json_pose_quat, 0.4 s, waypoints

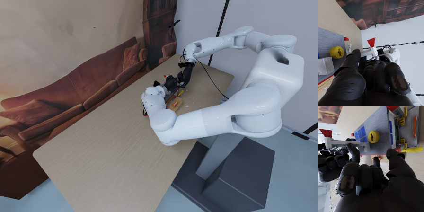R 437 -129 173, 30 12 -95, 44 -90 3, 34, tips 5 -128 191, 5 -169 193, -6 -136 119, 4 -135 105, 26 -135 103. L 478 -78 212, 55 -60 -59, -55 -79 29, 11, tips 23 141 186, 22 164 183, -2 143 106, 14 142 90, 40 133 86. Camera 75 610 843, 39 -54 -75, -81 -59 0
{"right": {"position": [0.437, -0.129, 0.173], "rotation": [0.022, -0.961, -0.224, -0.162], "gripper": 0.034, "thumb": [0.005, -0.128, 0.191], "index": [0.005, -0.169, 0.193], "middle": [-0.006, -0.136, 0.119], "ring": [0.004, -0.135, 0.105], "little": [0.026, -0.135, 0.103]}, "left": {"position": [0.478, -0.078, 0.212], "rotation": [0.255, 0.866, -0.206, 0.377], "gripper": 0.011, "thumb": [0.023, 0.141, 0.186], "index": [0.022, 0.164, 0.183], "middle": [-0.002, 0.143, 0.106], "ring": [0.014, 0.142, 0.090], "little": [0.040, 0.133, 0.086]}}

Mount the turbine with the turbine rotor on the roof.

{"right": {"gripper": 0.036, "thumb": [0.005, -0.128, 0.190]}, "left": {"position": [0.490, -0.086, 0.211], "rotation": [0.189, 0.834, -0.331, 0.399], "gripper": 0.000, "thumb": [0.022, 0.142, 0.186], "little": [0.039, 0.133, 0.086]}}
